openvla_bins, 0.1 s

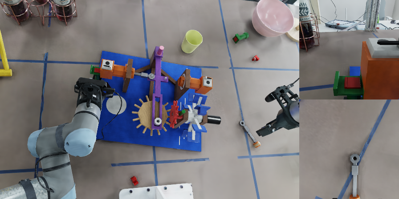R 431 111 863, -16 41 90, 85 -40 34, 62. L -192 -79 855, -1 -65 76, 98 15 15, 19. Camera 850, 20 -33 -92

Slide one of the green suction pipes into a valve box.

128 128 128 128 128 128 181 128 128 128 128 128 128 0
